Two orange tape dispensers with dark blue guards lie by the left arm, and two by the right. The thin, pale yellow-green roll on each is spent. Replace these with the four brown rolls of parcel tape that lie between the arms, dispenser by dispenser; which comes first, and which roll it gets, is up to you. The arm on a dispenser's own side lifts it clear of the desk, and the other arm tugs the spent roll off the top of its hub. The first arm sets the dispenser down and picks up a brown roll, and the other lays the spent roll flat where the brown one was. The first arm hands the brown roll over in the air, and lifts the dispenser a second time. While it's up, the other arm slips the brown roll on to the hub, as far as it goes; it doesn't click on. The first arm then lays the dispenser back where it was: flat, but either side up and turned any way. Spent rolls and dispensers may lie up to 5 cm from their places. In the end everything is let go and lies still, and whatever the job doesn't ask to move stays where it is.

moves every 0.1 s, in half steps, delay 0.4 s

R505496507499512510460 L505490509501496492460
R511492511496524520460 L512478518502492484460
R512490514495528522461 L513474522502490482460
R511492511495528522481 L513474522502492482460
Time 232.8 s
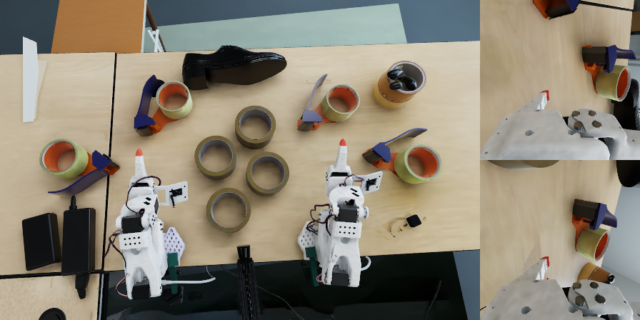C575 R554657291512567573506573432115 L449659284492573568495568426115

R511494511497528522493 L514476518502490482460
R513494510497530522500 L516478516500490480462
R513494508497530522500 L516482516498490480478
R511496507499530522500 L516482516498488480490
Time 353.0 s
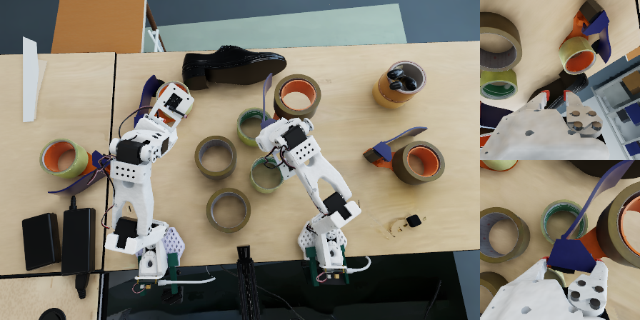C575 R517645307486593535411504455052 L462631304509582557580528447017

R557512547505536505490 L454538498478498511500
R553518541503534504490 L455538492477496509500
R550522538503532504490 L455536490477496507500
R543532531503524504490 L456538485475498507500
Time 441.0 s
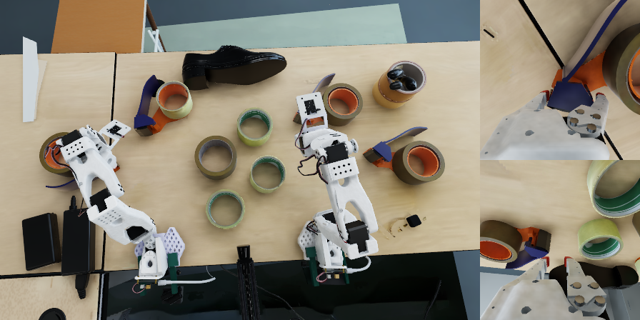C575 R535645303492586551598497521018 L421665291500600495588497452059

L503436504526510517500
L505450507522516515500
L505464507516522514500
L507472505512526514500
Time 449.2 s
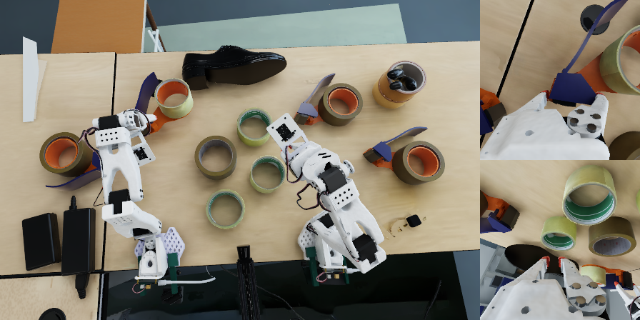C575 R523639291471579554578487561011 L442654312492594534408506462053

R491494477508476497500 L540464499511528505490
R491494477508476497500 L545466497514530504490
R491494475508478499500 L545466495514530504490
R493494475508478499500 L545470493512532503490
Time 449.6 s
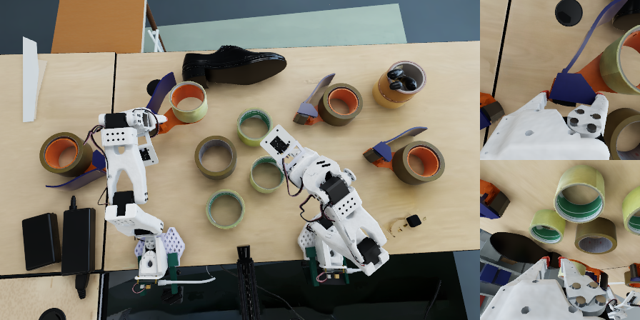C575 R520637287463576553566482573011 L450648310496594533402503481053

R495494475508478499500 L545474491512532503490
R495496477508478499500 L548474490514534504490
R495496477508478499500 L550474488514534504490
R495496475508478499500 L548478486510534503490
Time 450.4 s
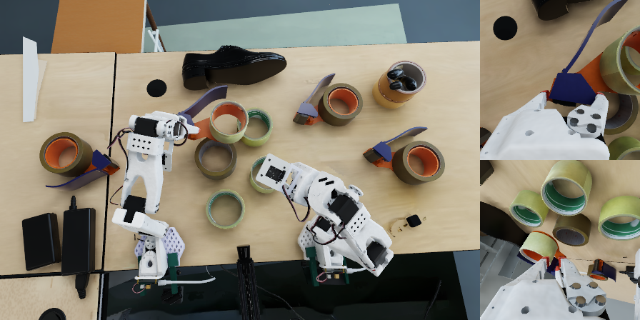C575 R517634278448570549543472586011 L469643307507592537403497525053

R499498478508478499500 L545476479516536500490
R501498478508480499500 L543474477516538500490
R503498478508480499500 L541472477518538500490
R503498478508480501500 L539476477516536500490
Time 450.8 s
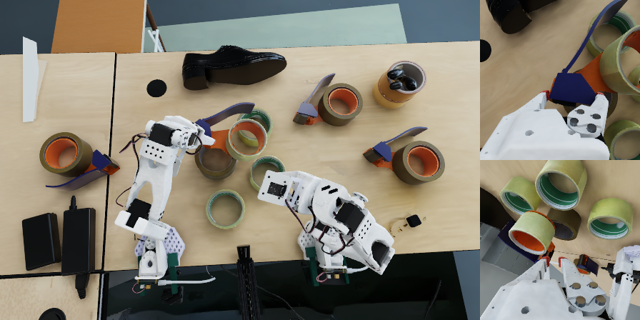C575 R516633274441568545530467589011 L479641303514591538414493550053

R502498480508480501500 L539474475518536498490
R502500480508480499500 L538474472518536498490
R502500480508480499500 L536474470518538498490
R504500480506482501500 L532478470516536500490
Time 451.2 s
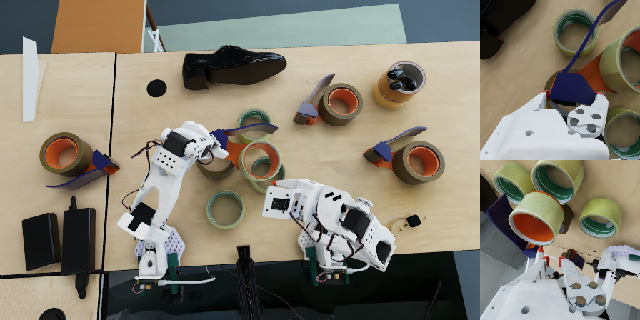C575 R516632269434564539517461591011 L489640297523590537434486574053

R504500480508482501500 L530480469514536500490
R506502481508480499500 L528482467514536500490
R506504483506482499500 L526482467514536498490
R503504490504490498500 L514484482510520497490
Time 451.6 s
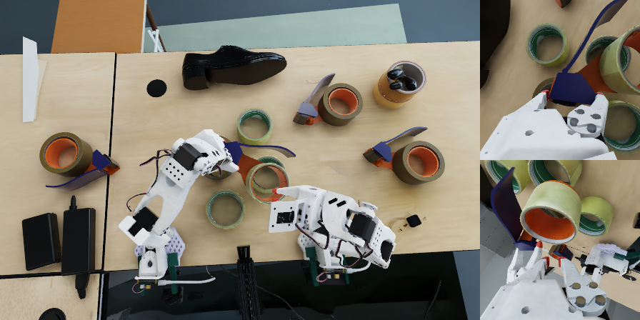C575 R516632266430562535507457590011 L496638291531588536454480587053

R505504491504490498500 L510488483508518497490
R507502489504488498500 L513488479510522499490
R505502489504488498500 L515486478510524497490
R503502492502492498500 L507486491506512497490
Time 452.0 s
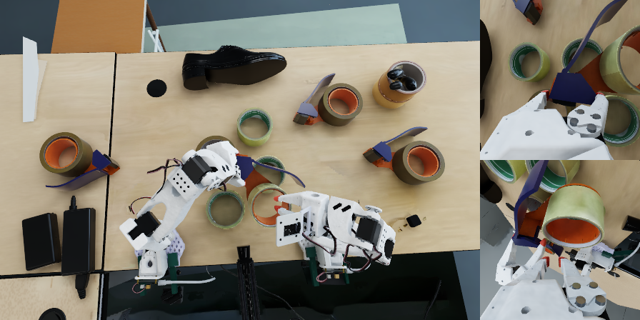C575 R517632262426561529497453588011 L501637285537587533478474594053

R505504493502494498500 L505486491507510495490
R505504493502492496500 L507486489507512495490
R505504493502492496500 L506488487506514497490
R505502495502492498500 L505488489506512497490
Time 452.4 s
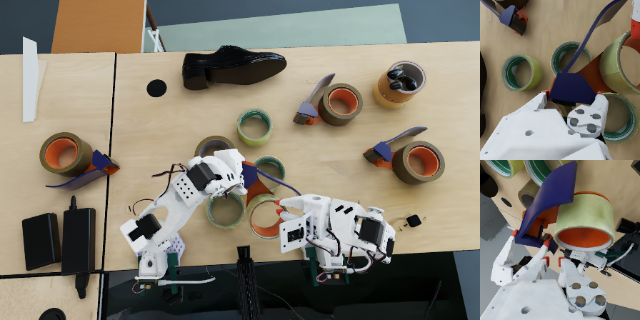C575 R518632261425561526491452587011 L504637281539587530492471595053

R505502495504492498500 L506488487506512497490
R503502492502492500500 L505488489506512497490
R503502494 L501488494505506495490
L498488500505502495490
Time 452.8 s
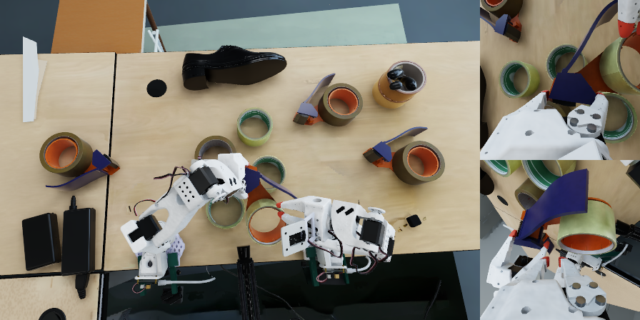C575 R518633260425561524487451586011 L505637279541587528500469595053

L498488500505500495490
L500490500503500494490
L500488500503500494490
L500492502
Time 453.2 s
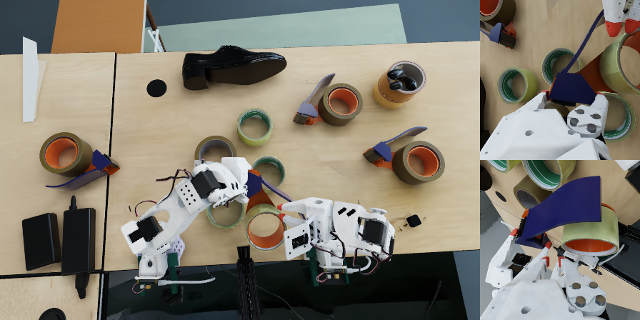C575 R519633259424561522485450585011 L506637277542587527506468594053

L500494502
L500494500
L500496502
hold
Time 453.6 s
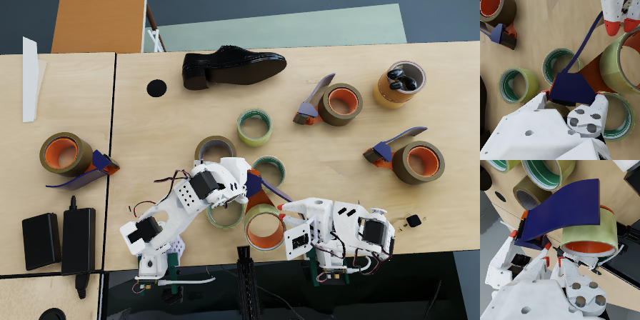C575 R519633259424561522485450585011 L506636277542586527506467594053

hold
R480504496494494487500
R461506491489488474500
R451508492487490472500
R454506494490494485500
R470504496495496491500
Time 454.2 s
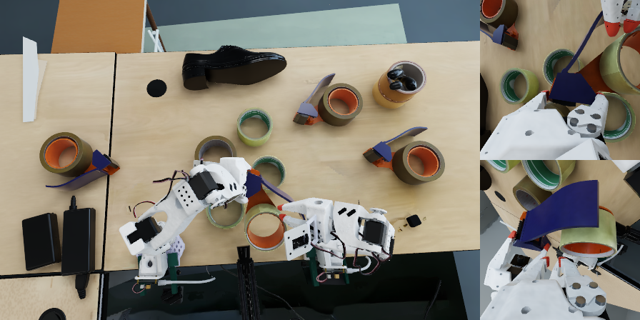C575 R518633258425563521482451585011 L506636277543586528506467594053

R490510503496504500500
R501514508498510504500
R503516510500512504500
R501512510500510504500
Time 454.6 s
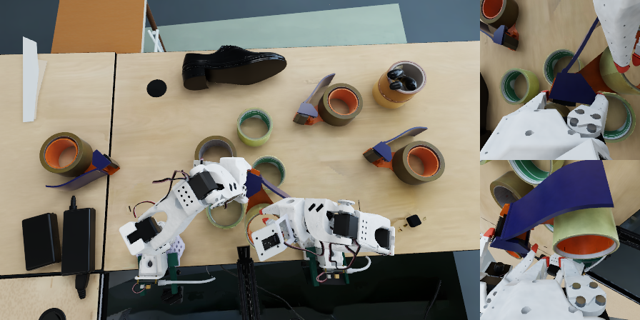C575 R511636257436576510467461586011 L506636277543586528506466594053

R501510510500508504500
R501510510501510506500
R501510510500510504500
R499508510500508504500
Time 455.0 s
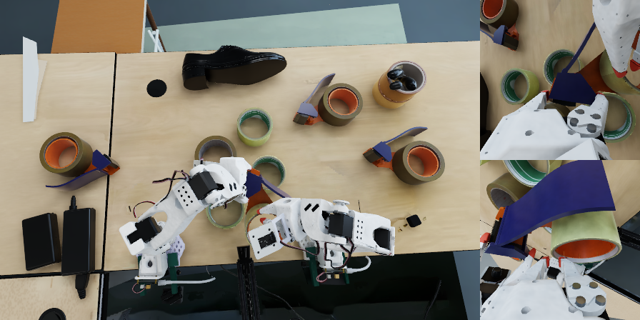C575 R511638257435576512470461587011 L506636277543586528506466594053

R499506508500508504500
R499502506500506504500
R497498506
R497498506
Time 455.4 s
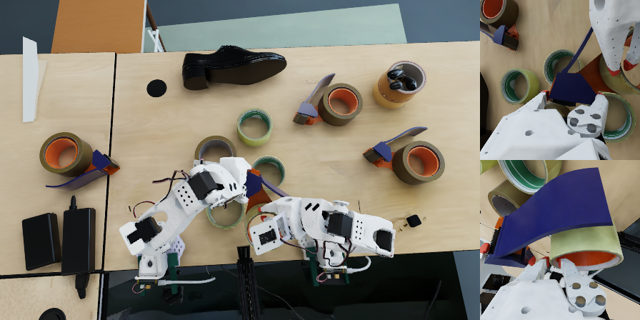C575 R511641259435574515475461588011 L506636277543586528506466594053

R498498504
R498498504
R500498504
hold
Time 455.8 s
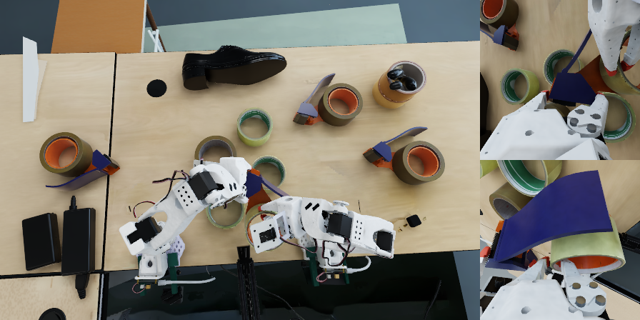C575 R511642259434574515476460589011 L506636277543586528506466594053

hold
hold
R500502502
R500504502500502502500
R500504502
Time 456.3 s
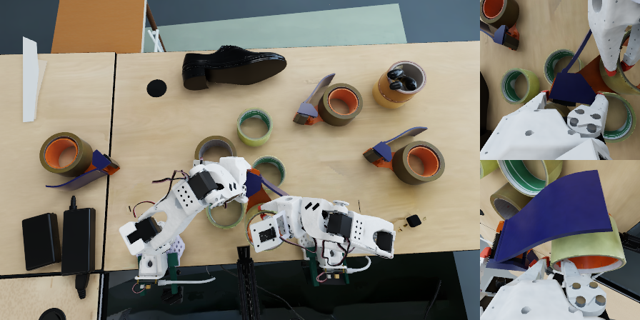C575 R511641259434574516477460589011 L506636277543586528506466594053

hold
hold
hold
R502504502500502500500
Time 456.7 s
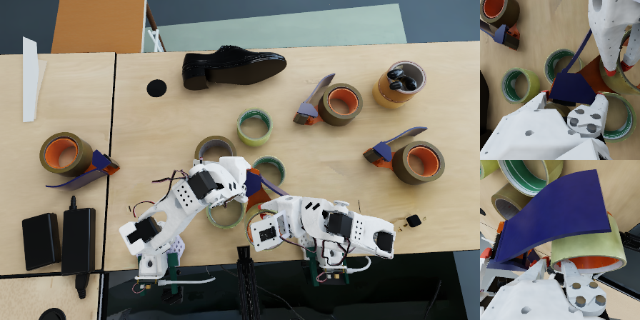C575 R511642260433573517478460589011 L506636277543586528505466594053

R502506502
R502504502
hold
hold
hold
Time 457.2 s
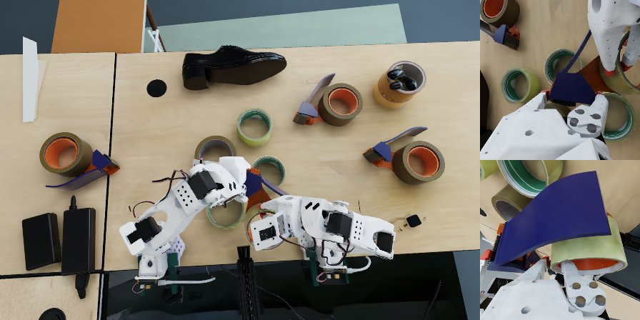C575 R511642260433573517479460589011 L506636277543586528505466594053

R498504496500496498489
R499504490498492496489
R499502492500494498493 L502502496
R500500496500496498493
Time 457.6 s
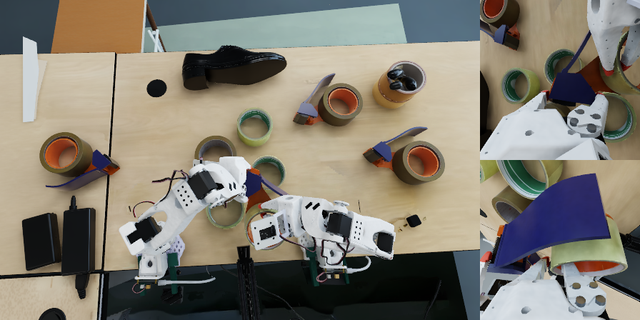C575 R511643260434573518480460589012 L506636277543586528505466594053

R500500496500496498493
R498502496
R498502496
R501500494
R500500496
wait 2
R500494504500504502514
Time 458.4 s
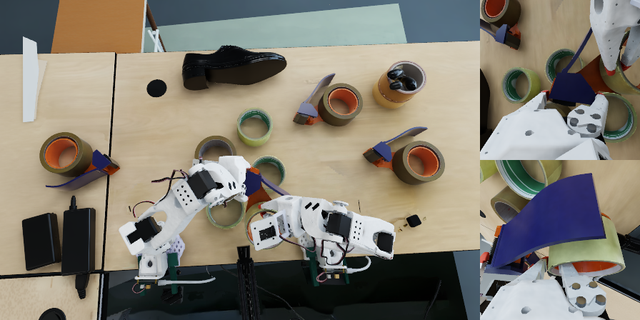C575 R511643260434573517479460589008 L506635277543585529505466594053

R499486510500510502500
R498480502500502498500
R497476492501492494493 L495500509
R499486494500494496490 L495500507
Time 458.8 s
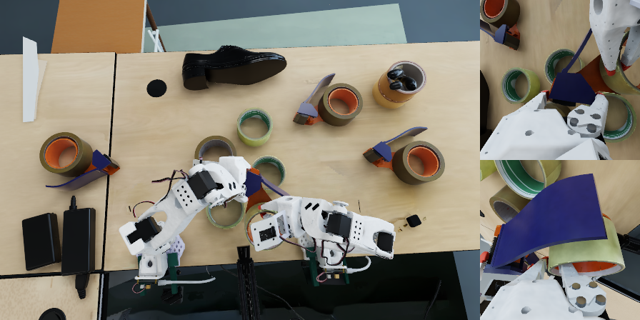C575 R511643259434573516478460589009 L506635277543586528505466594053

R500496500500498498492 L497500506
R501504506502506502500
R503510510500508504500
R503510510500510504500
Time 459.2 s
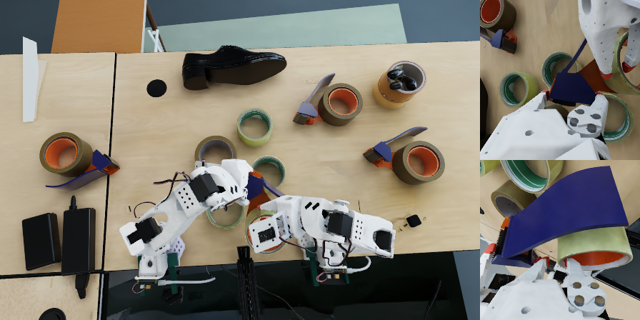C575 R511639259435574515476461589016 L507635275544585527508466594053

R503512512500510504500
R505514513500510502500
R505512509500508498500
R503510506498506498500
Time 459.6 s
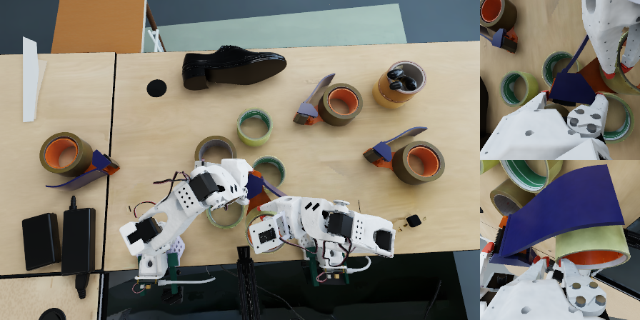C575 R511640259434573515476461589011 L506636276544586527507466594053

R503510508498508498500
R503510508498506498500
R503510506498506496500
R503508504498504496500
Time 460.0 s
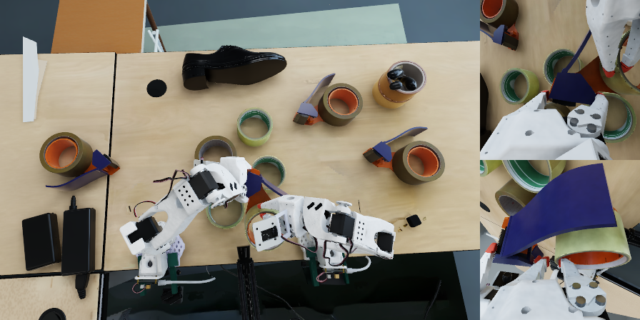C575 R510640260430570518481458589011 L506636277543586528506467594053

R503508504498504496500
R503508506498504496500
R503510506498504496500
R503508504
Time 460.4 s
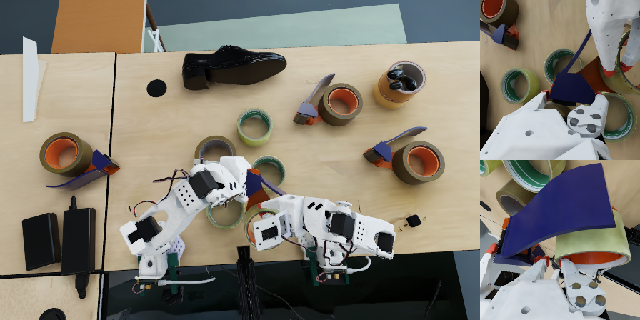C575 R510640260430569518482458589011 L506636277543586528506466594053

R504506502
R502506502
R502504502
R502504502
R502506496498496496489
R501506490499492494489
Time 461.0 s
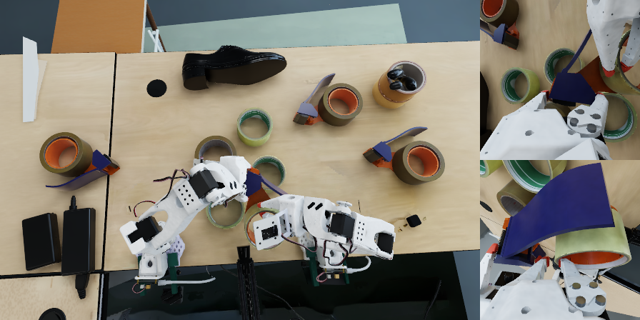C575 R510640260430568519483458589011 L506636277543586528506466594053

R499502492500494496494 L501500494
R499500494 L503500492
R498500496 L503500492
R498500496 L501500494
R498500496 L501500494
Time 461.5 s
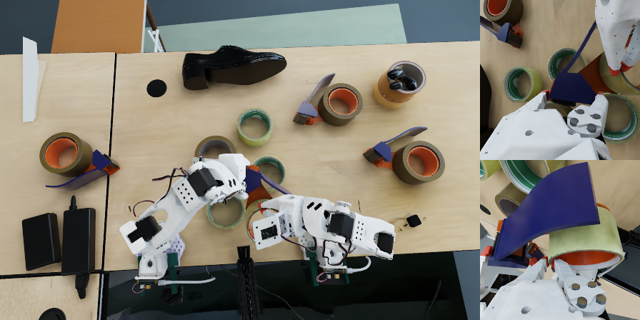C575 R511641260431570519482459589003 L505636279543585530504466594053

R498500496 L503500494
L502500496
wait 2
R496486498501498508498 L497514506497500506490
R493474495500498516498 L492526513495498511490
R495474495498500516498 L494530513494498513490
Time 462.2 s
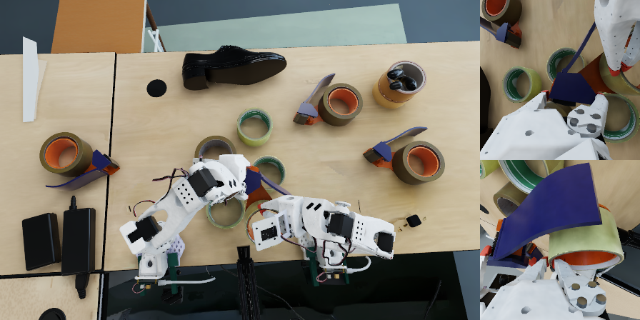C575 R511641260431570518481459589003 L506636278543586529504466594053

R494474497498502516498 L494532513494500515490
R496476498498502516498 L494530513494500515490
R494474497500502518498 L492532515494498515490
R496472498498504518498 L492532515494496513490
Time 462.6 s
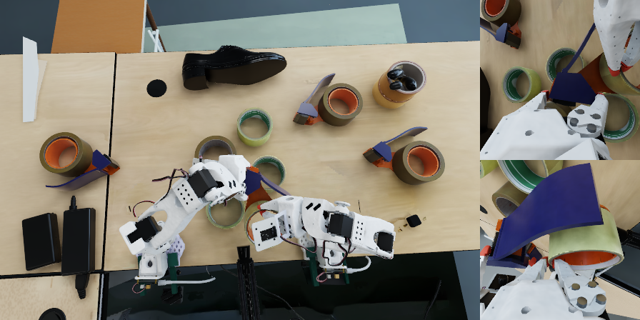C575 R511641259431571517481460589003 L505636278543586529505466594053

R497470496496506520498 L490534517492494515490
R497464494494506519498 L488534517492494517490
R499456492492504519498 L486534518492492515490
R497458494496502520498 L486534518492490515490
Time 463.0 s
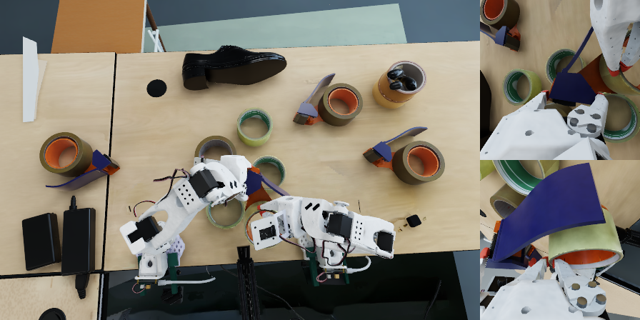C575 R511642259432572516482463591003 L506636278543585529508465593053

R495456493499500522498 L483534520490490517490
R497452492499498522498 L483534520490490517490
R497450492499498524498 L483534522490490517490
R495448491499498524498 L483536522490490517490
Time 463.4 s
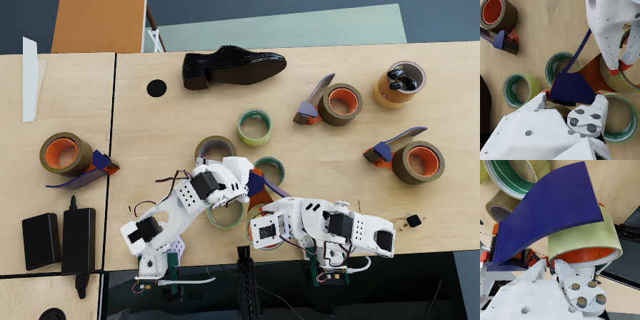C575 R511641258435575514485469594004 L507636277545585528510464593053

R495450493499498526498 L486532518492492515490
R493450493501498526498 L488524515493492511490
R495450493503496527498 L493514509495494507490
R498474496502498516498 L504482498505502491490
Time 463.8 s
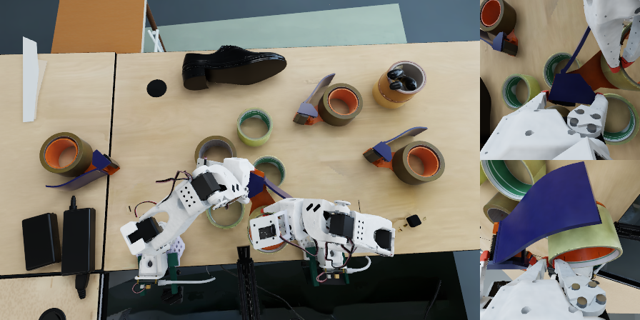C575 R512640257438577512484473595004 L507637276544586527511464593053

R498480496502498514498 L506480503507500489490
R498482496501498512498 L504488500505500495490
R498484498501498512498 L504492500
R498484498501498512498 L504496500
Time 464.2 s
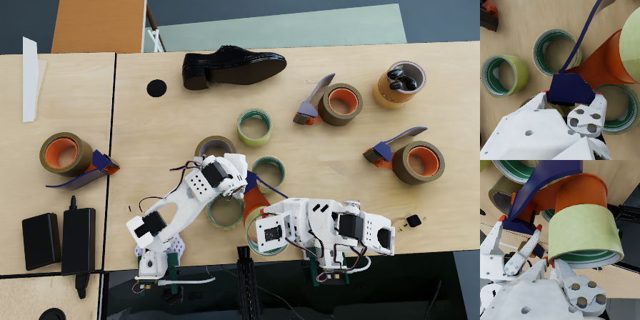C575 R511633256430570512487471595003 L504645279530593522510474596052

R498482498501498512498
R500488498501500508498
R500492498
R500496498
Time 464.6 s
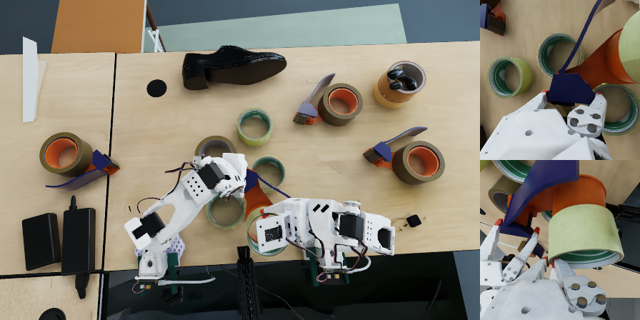C575 R511633256430570512487471595003 L504643279533591524509472596052

hold
hold
hold
hold
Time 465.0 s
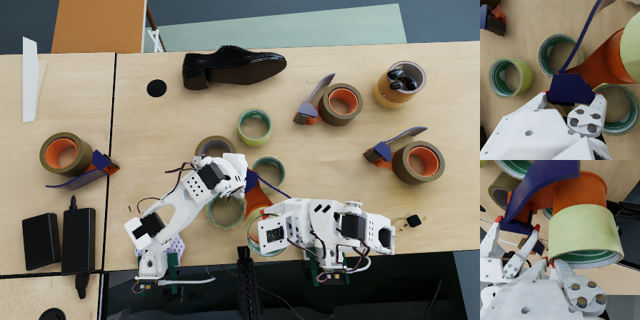C575 R511632256428569511487470595003 L504643279533591524509472595052

R505490505503504504498 L496496516499486494490
R513482510505506509498 L492492531499470490490
R515480512505510511498 L487490541497462488490
R514484514505512509498 L482492546497460488490
R512486516503514506498 L476490547499460488490
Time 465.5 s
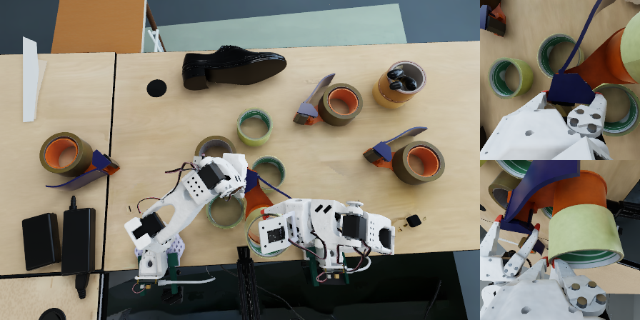C575 R511631256427567512487470595003 L504643280533591524508472596052

R512486516503514506498 L470488551499460488490
R508492517502516504498 L463488552501460490490
R506494517500516504498 L460490550501462490490
R504496519498518502498 L452490551501460492490
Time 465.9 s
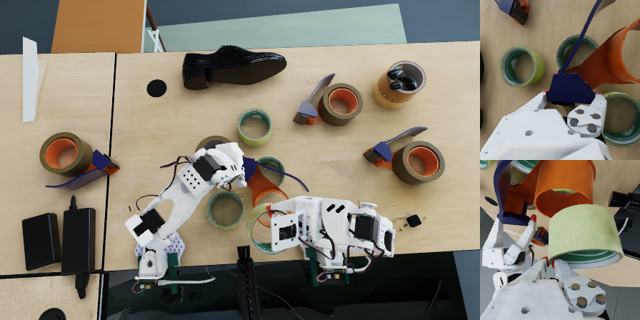C575 R513627258423561517495467594003 L503641286534589531484473595052

R502498520498520502498 L447490552501460492490
R499502524496520500498 L440490549503460494490
R499506524496522498498 L436492543500462496490
R500506516496514498498 L456496527500474498490
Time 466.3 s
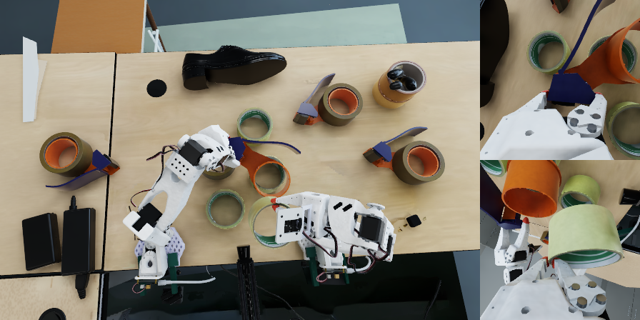C575 R514626261423558525506467594003 L496639296530587540458475587052

R500506518496516498498 L453498524500474498490
R499508524494520497498 L440500529498468498490
R498506520496516498498 L443500525498472498490
R499508522494516497498 L445498520500474500490
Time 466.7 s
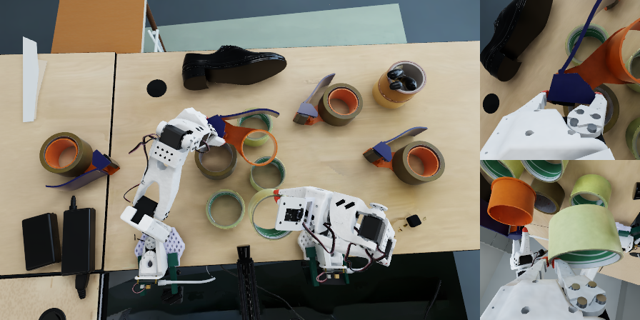C575 R515625264425557534518468593003 L485637306523584549436475573052

R501510526492522499498 L433500520498470500490
R499510524494518497498 L437500519498472500490
R499510524494518497498 L442504513498476500490
R501512528492522497498 L432506514498472500490
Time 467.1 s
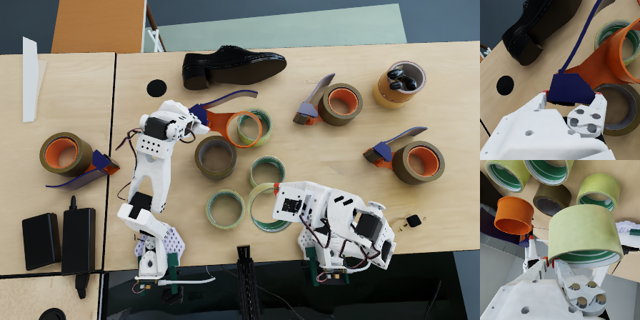C575 R515625268429557540528471591003 L476637311515584552425476561052

R503512525494518497498 L440506509496474500490
R505512527494520499498 L445510505494478501490
R504514531492524499498 L433512504494476501490
R503512523492518499498 L445512503494480501490
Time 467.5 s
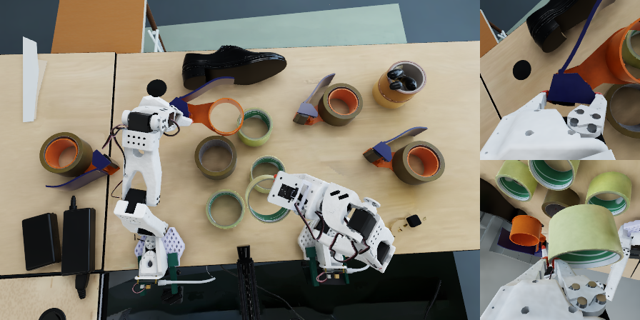C575 R515626272434559547540475588003 L464638315505585553415476547052

R505514525492520499498 L454514498492484501490
R510516533490526499498 L444522497490480501490
R514520538490528499498 L438524498490474499490
R514522538490528499498 L445520501493474495490
